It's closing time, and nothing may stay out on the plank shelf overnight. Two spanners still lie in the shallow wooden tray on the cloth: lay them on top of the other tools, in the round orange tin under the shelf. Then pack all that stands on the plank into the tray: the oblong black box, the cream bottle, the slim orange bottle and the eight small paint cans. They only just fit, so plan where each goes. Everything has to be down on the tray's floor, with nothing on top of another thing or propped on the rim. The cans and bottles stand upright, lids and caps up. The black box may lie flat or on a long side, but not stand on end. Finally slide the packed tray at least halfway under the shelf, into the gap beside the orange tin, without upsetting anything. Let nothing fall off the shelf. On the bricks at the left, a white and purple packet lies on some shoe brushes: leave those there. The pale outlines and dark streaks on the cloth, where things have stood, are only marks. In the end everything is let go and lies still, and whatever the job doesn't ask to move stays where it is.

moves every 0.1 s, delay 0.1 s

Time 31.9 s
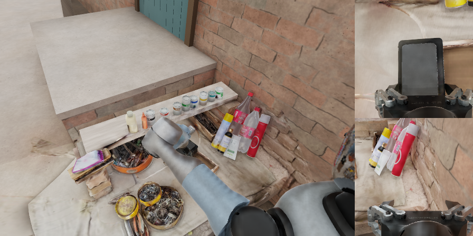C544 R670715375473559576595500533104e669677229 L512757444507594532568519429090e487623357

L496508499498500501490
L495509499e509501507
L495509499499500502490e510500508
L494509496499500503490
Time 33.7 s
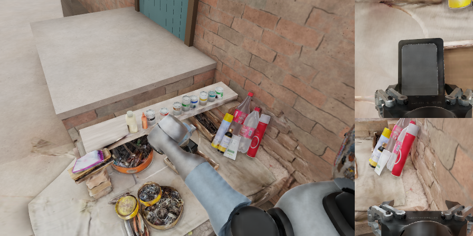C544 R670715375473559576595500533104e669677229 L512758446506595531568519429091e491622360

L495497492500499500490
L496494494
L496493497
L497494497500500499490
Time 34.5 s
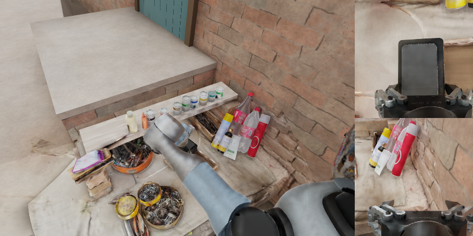C544 R670715375473559576595500533104e669677229 L511755443508595532569518430091e488619358

L497501498
L497501498
L497501499
L497501499
L497501499
L497501499
L498501499
hold
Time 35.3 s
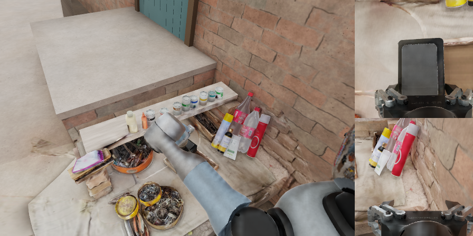C544 R670715375473559576595500533104e669677229 L510755442507595531569518430091e489618358

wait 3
L499502499498498502490
L499504499496497504490
L502505502496498504490
L504506503496500504490
L503506503496500503490e521500513
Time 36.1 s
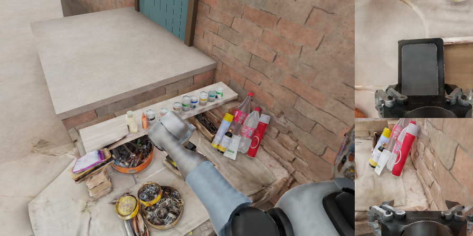C544 R670715375473559576595500533104e669677229 L509756442501596527570519431091e493619361

L503506503497500503490e522499513
L500505503497501504490
L499503505498500503490
L500505504498500502490
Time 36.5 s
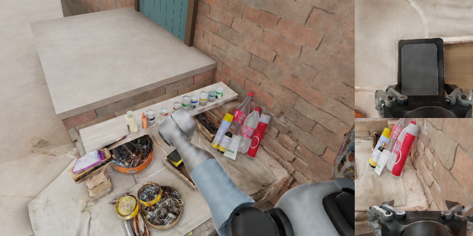C544 R670715375473559576595500533104e669677229 L510758443496597522569518430091e500619365

L501506503e516502508
L501504502e513500507
hold
L499498502
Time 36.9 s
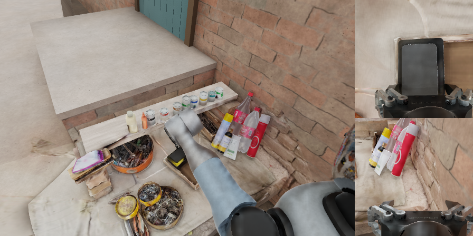C544 R670715375473559576595500533104e669677229 L510761443495598520569518430091e504620368

L501498502
L501498502
hold
hold
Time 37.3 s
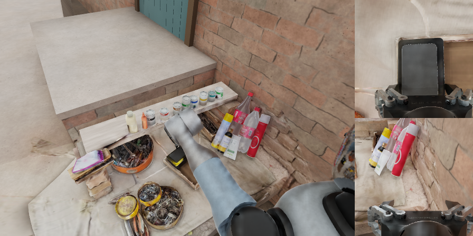C544 R670715375473559576595500533104e669677229 L510760444495598521569518430091e504620368

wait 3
L500500500500500501514
L500500500500500501509
L500501499499500500507
L500505494
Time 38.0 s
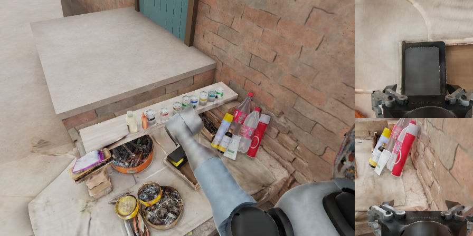C544 R670715375473559576595500533104e669677229 L510759446495597522568520430098e504619368

L500506494
L500504495
L500503497
L500497498
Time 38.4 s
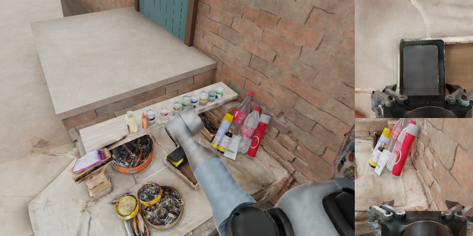C544 R670715375473559576595500533104e669677229 L510760444495598521569518430099e504619368

L501491497
L501477495
L499466493
L493454490502498499495e490454485
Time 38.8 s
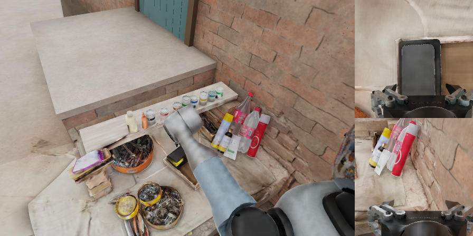C544 R670715375473559576595500533104e669677229 L510755442495598520568518429099e503614366

L489447487504496497495e485448478
L478441485506492496485
L474439484507490494487
L473437484508489493480
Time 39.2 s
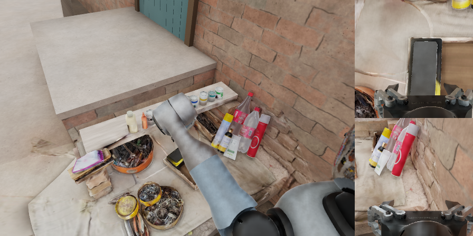C544 R670715375473559576595500533104e669677229 L504734438497597526575519436089e495596356

L474437485508489493486
L473439486508489492480e475465447
L471440488509489492486e481468447
L465442490509489493480
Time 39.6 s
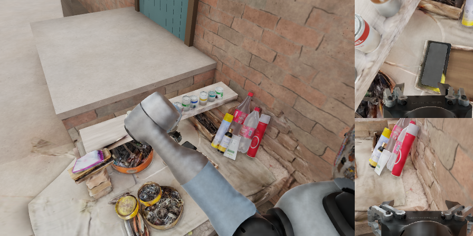C544 R670715375473559576595500533104e669677229 L494712433501594535584518449069e483583338

L463444491508488493486
L460447494508488493489
L458448497509488493500e491488457
L453450498510488493500e495489463
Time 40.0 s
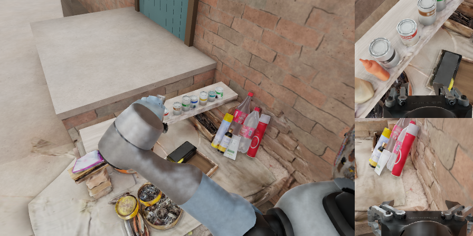C544 R670715375473559576595500533104e669677229 L479691429503589545593514465049e475576318

L449450500510488493500
L446453501509488493500
L444454502509488493500
L451462503508489494500e501496488
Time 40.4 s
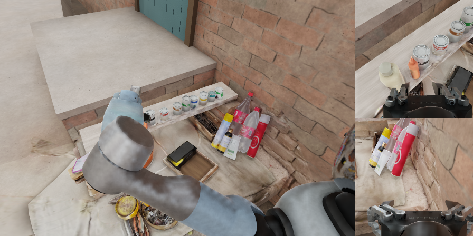C544 R670715375473559576595500533104e669677229 L460673428504583556598508482048e472574304

L458469503507491495500e505492496
L472480501504494498500
L481486501503496499500
L492493501
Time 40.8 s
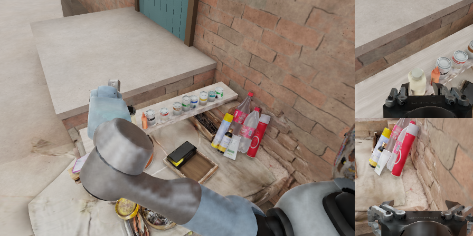C544 R670715375473559576595500533104e669677229 L444660429502577563600502495048e472573301

L496496501e504495503
Le504495504
hold
hold
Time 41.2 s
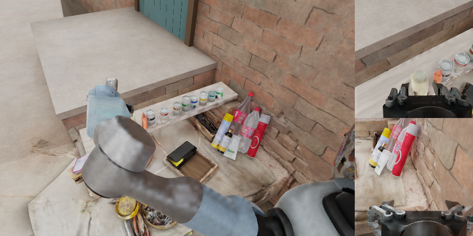C544 R670715375473559576595500533104e669677229 L443659429501577564600502496048e473572301

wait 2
L501505504
L501510508
L501518515
L500522520e503506528
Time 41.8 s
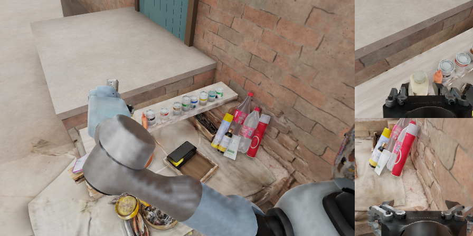C544 R670715375473559576595500533104e669677229 L443662432502576564600501496048e473573304

L500523519e504506528
L500521516
L500515513
L500510510
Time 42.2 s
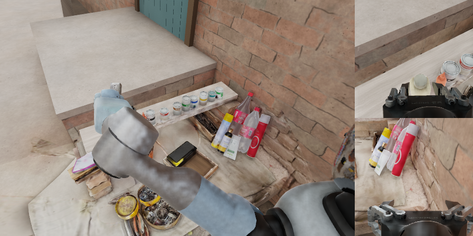C544 R670715375473559576595500533104e669677229 L443669438502576564600501496048e473575313

L499505507
L500503504
L500500502500500500467
L500499502500500500467e504497504
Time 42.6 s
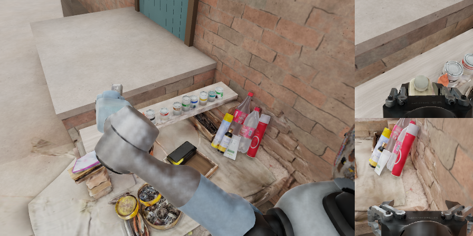C544 R670715375473559576595500533104e669677229 L443673440502577564600501496043e473577316

L500499502500500500476e504497504
L500499501500500500488
L500499500500500500488
L500499500500500500488
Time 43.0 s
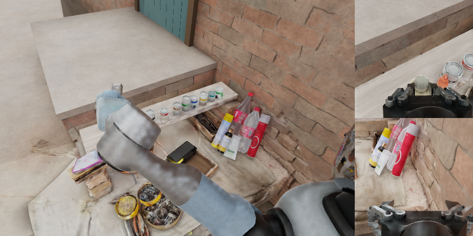C544 R670715375473559576595500533104e669677229 L443673441502577564600501496027e474576316

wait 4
L500492497
L501484493
L515478485501498500490
L529478478501496500490
L551490473500495499490
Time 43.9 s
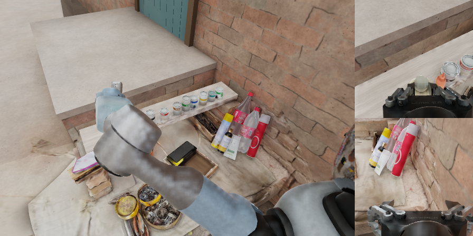C544 R670715375473559576595500533104e669677229 L445667436500577564600501499027e475573311

L563502472500493500490
L571518478500493499490
L570528486499493499490
L568537494499493499490
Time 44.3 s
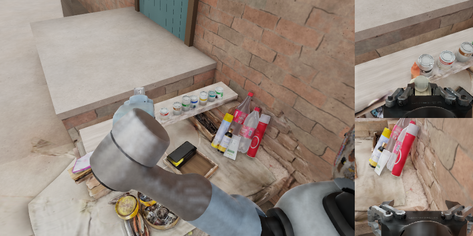C544 R670715375473559576595500533104e669677229 L466669427491576564599501512027e479565302

L567542500499494499490
L567546500498493499490e498516542
L566546501498493499490e497524548
L568546502499493498490
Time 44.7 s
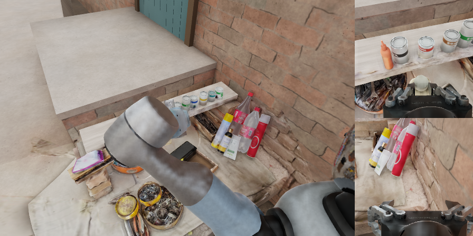C544 R670715375473559576595500533104e669677229 L490684428483576563597501525027e482568315

L565547502499493499490
L564548501498493500490e513539564
L562549501498492500490e512550562
L562550503499492498490
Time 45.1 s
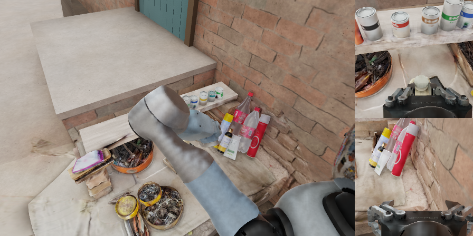C544 R670715375473559576595500533104e669677229 L514701428475576560593501537027e488579339

L561550504500493498490
L548543503500494499490e526551544
L538536502499495499490e515551531
L525524502499495499490
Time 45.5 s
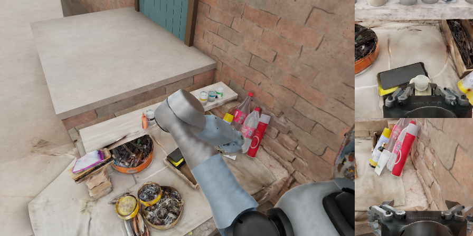C544 R670715375473559576595500533104e669677229 L535719429470577557589500546027e499597359

L518514502
L507505502e497517503
L502502500e492513499
hold
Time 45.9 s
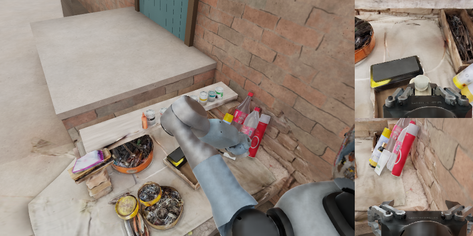C544 R670715375473559576595500533104e669677229 L540724430469577555587500549027e501606364

hold
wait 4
L492506511
L483512522500500499490
L477515526e479527493
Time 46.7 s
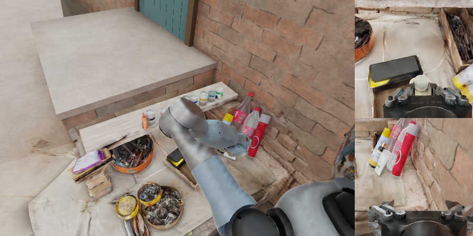C544 R670715375473559576595500533104e669677229 L539725432470578555587499548027e499609363

L479514523500500499490e478530492
L488512513
L495512508
L499514506
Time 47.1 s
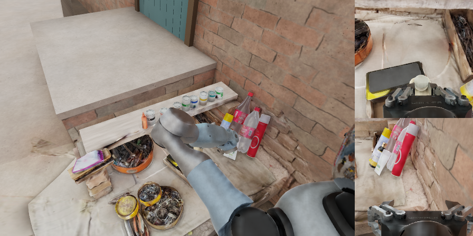C544 R670715375473559576595500533104e669677229 L532731440471578555587499549027e494617361

L499513502e496519499
L501511503e495520498
L501511502
L502510502
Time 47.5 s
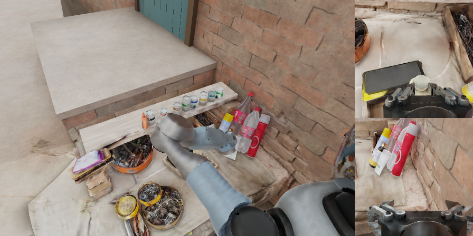C544 R670715375473559576595500533104e669677229 L532735441471578555587499549027e493623361

L503507503
L503504502
L502503502
L503504503e499510499
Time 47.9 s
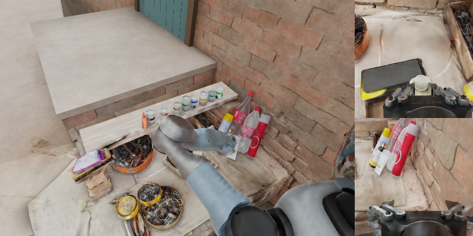C544 R670715375473559576595500533104e669677229 L532738442470578555587499549027e493625362

L503506503e499511500
L501507500
L500504501
L502501501
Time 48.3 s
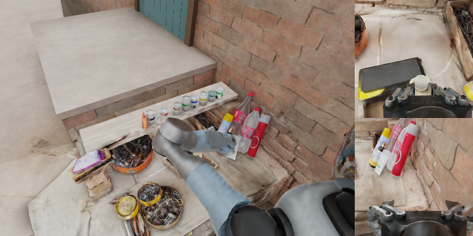C544 R670715375473559576595500533104e669677229 L532740442471578555587499549027e493628362

L502500501
L502500501
L502500501
L502500501
L502500500
hold
